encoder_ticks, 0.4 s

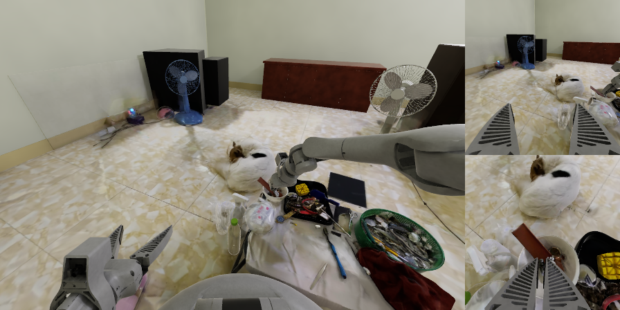R joints 32 -33 -112 -65 118 -29 -23, 710 -187 75, 49 8 -87, 15 -99 0, 12. L joints 128 -3 -7 -164 -5 16 -6, 337 246 280, 94 -3 -34, -2 -100 2, 119. Base. Camera 35 25 711, 84 -1 -55, -1 -100 0
2411,1668,775,1313,3387,1714,1787,12,3507,2018,1964,178,1986,2231,1977,119,0,0,2048

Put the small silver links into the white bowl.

2401,1675,773,1326,3384,1721,1794,24,3507,2018,1964,178,1986,2231,1977,119,0,0,2048
